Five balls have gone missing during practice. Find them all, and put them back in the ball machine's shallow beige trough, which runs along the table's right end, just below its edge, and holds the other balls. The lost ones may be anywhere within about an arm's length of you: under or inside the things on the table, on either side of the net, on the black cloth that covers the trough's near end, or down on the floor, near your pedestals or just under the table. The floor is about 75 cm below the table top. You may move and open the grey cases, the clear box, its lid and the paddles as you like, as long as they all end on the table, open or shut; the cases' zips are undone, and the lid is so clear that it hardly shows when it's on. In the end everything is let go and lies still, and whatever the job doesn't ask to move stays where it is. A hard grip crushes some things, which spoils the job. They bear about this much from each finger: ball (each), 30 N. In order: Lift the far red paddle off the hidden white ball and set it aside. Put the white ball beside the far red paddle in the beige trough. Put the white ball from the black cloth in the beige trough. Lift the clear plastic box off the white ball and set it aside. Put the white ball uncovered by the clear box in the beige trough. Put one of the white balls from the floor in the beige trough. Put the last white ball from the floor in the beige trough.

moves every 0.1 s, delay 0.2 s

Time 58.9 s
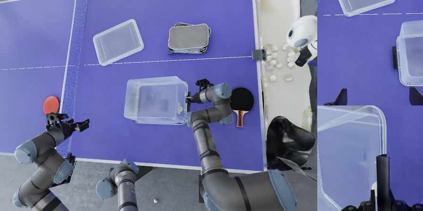C574 R493774313444583504583556494020 L362699280502588547600500495088

R475502502
R479502501
R479502501
R478502501
R477503501
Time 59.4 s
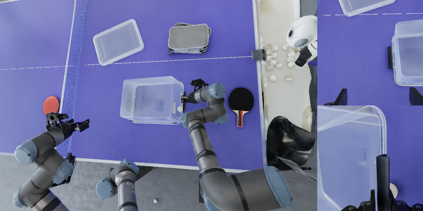C574 R486774313444583504583556494020 L362699280502588547600500495088

R476503502
R475503502
R475503502
R475503502
R479503501
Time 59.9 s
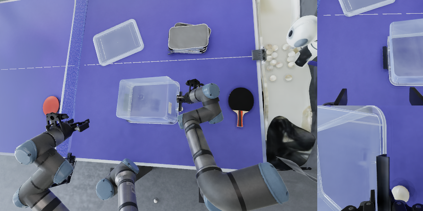C574 R479774314444583504583556494020 L362699280502588547600500495088

R480505501500500501490
R480506501
R478508501500500502490
R477509501
R476509501500500503490
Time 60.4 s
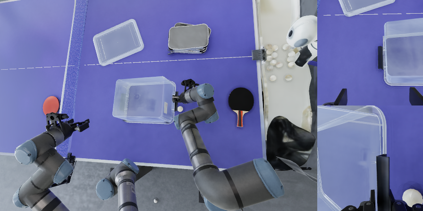C574 R473775314444583504582556494020 L362699280502588547600500495088

R476509501
R476509501
R480508501500500502490
R480509501500500503490
R481510501500500503490
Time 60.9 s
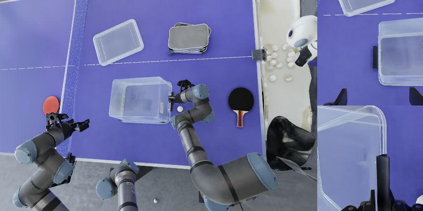C574 R466777315442581504581558494020 L362699280502588547600500495088

R480512501500500504490
R479513501500500504490
R478514500500500504490
R478515500500500504490
R478515500500500504490
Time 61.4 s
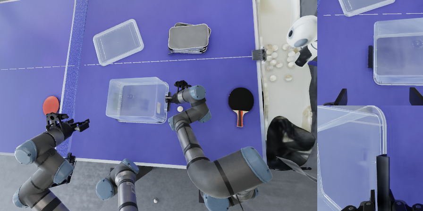C574 R460780316439579505579561494020 L362699280502588547600500495088

R482513500
R482513500
R482513500500500503490
R481514500500499503490
R480515500500499504490
